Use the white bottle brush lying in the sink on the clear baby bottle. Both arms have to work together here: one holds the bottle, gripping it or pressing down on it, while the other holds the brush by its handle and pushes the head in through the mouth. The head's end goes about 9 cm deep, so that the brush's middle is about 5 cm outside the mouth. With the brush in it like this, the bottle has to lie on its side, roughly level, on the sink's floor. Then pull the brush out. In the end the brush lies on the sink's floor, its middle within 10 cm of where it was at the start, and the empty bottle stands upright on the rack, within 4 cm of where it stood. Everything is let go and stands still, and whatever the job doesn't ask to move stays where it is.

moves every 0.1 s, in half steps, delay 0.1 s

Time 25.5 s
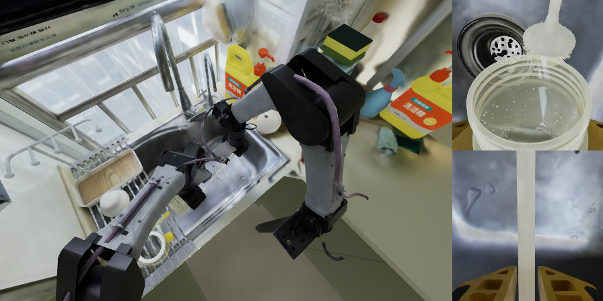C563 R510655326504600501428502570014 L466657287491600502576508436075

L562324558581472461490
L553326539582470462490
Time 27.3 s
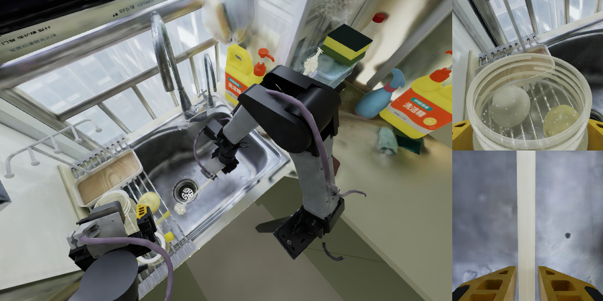C563 R494666309480597490431493572014 L436600260450538578586519547075

R492560407468510507490 L435518457545456488490
R493558408468508504490 L457534470528470491490
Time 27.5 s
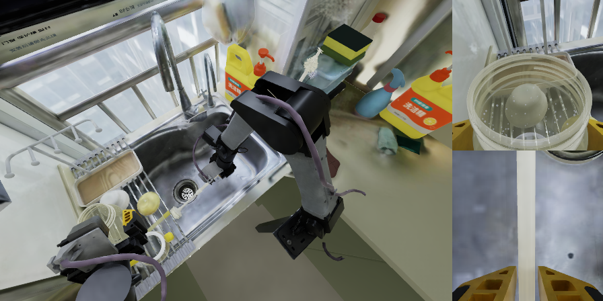C563 R491669305476596487432493573014 L430603256441530575580509559075

R496556414471508504490 L478534482519482494490
R500556420471508504490 L490526490519488494490
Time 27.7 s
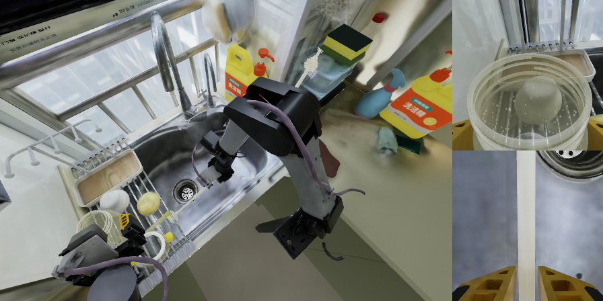C563 R489672301473595485433493574014 L427610255438529573577508563075

R506552424473508501490 L498516496516492494490
R511550428474508499490 L499510497513494495490
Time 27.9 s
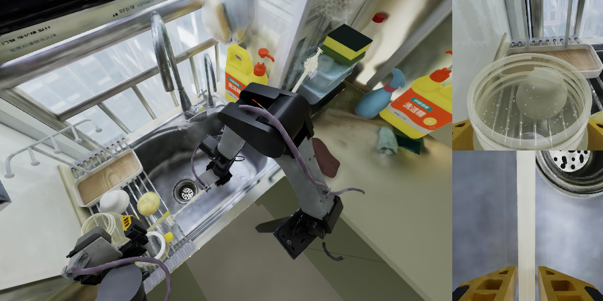C563 R487674299471594482434493575014 L427614254437528572576507564075

R516546435475506497490 L503498499513496495490
R518544442478506497490 L504502498509500494490
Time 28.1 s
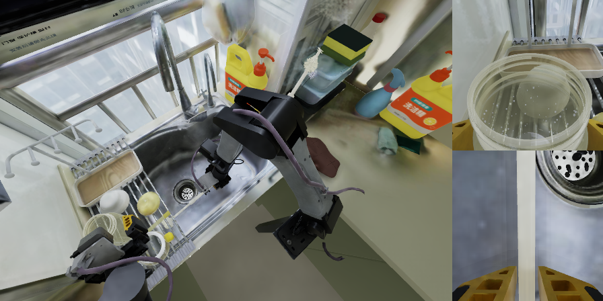C563 R486676296469593481434494575014 L426614255435526571575504566075

R521536452481504496490 L505500496505502496490
R524528455482504495490 L508500496
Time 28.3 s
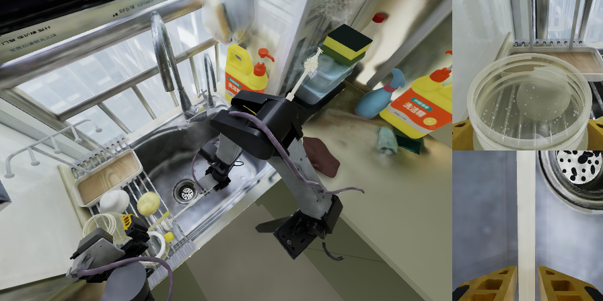C563 R485678296469593480435494576014 L426614255434525571574503567075

R524526458482502495490 L508500496
R524526458482502495490 L508500496502504497490
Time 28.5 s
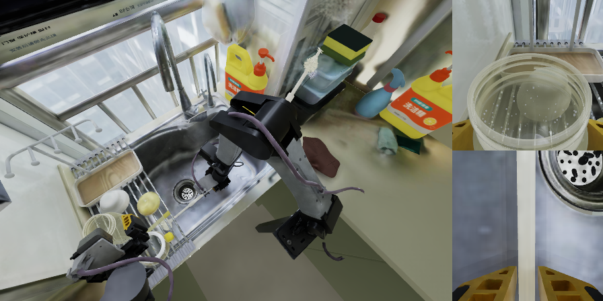C563 R485678295469593480435495576014 L426614255434525571574503567075

R524524458485502494490 L508500496501506496490
R523522460485502494490 L508500496499506497490
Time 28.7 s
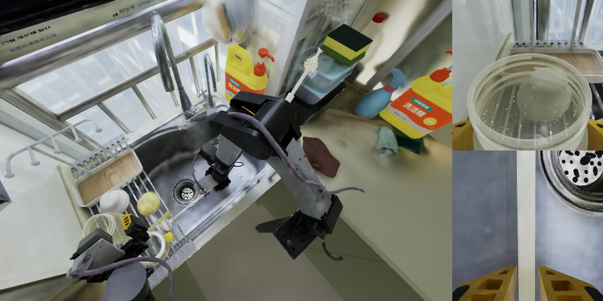C563 R486679294469593478435496576014 L426614255434524571574502568075

R520518468486502495490 L508500496499506497490
R512512479491502499490 L507498497
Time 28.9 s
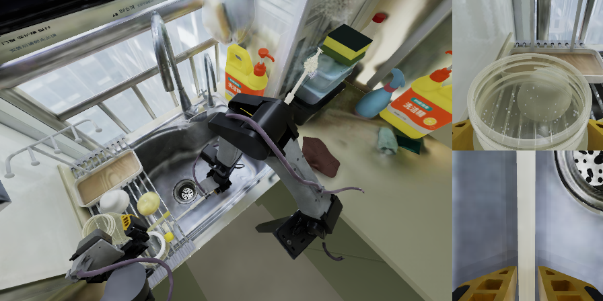C563 R488680292470592475436500576014 L426614254434524571574501568075

R505504489 L507498497
R506504492 L504498501
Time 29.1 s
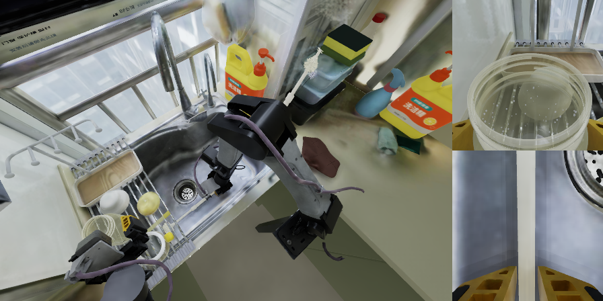C563 R488680291470592475436500577014 L426614254435525572574501567075

R507504493 L503496502
R507504493 L503496502
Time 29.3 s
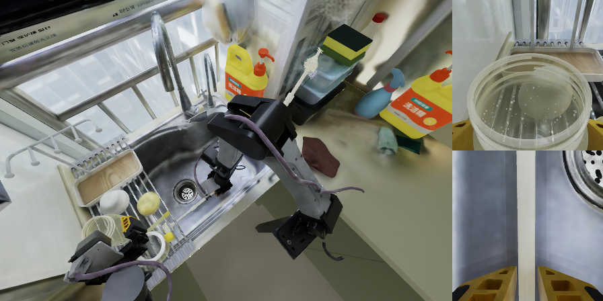C563 R488680291469592475436500577014 L426614254435525572574501567075

R506504495 L503496502
R508504496 L503496502
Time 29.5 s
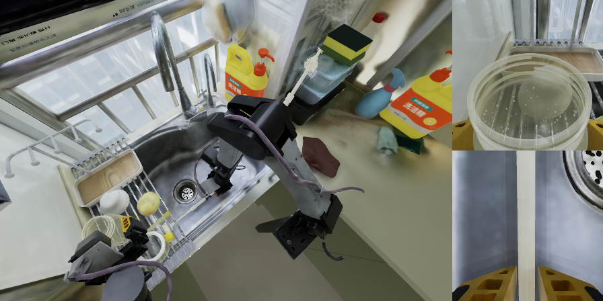C563 R488680291469592474436500577014 L426614254435525572574501567075

R508504496 L503496502
R508504496 L503498502
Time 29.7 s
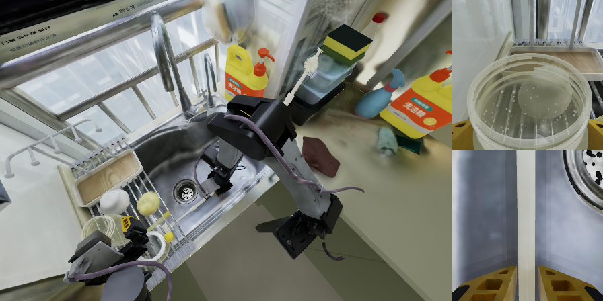C563 R488680291469591474436500577014 L426614254435525572574502567075

R506504499 L503498502
R503502499
R503504499
R506504499
R506504499
R503502499
hold
R503502499
R504502501
R503502499
hold
R502502501499500497530 L500498500500500500520
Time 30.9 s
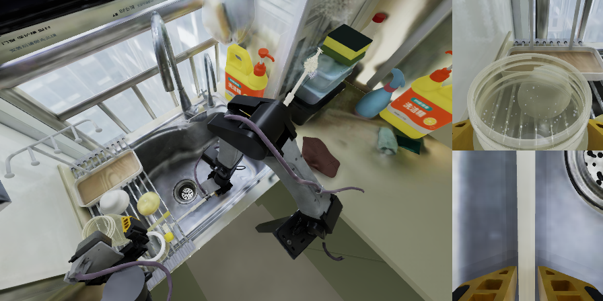C563 R488680291469591474436501577014 L426614254435525572575502567075

R500502500499500497530 L500498500500500500520
R499488502501500498521 L506488499503500499517
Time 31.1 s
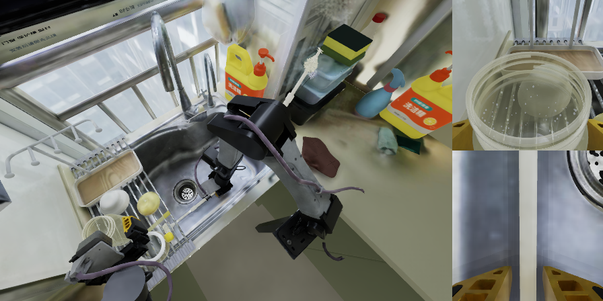C563 R489681289471591472436503577042 L427616254437527573576503565093

R489468509 L507472497506496499500
R488440511 L512450489507494500500
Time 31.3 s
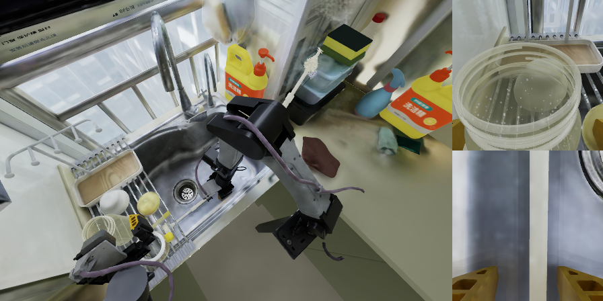C563 R490681289472591471436505577043 L428617253438529573577507563094

R481414516505500503500 L516426487514492497500
R467382526507500507500 L521400483521490495500
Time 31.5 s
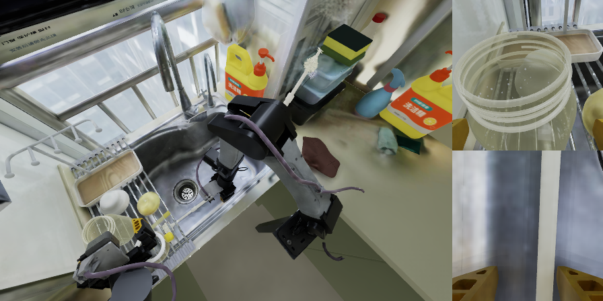C563 R494678286477592467437512577043 L431615251439532573578510561094

R452360537509500511500 L523386477523488494500
R453362536508500513500 L520388478527486492500
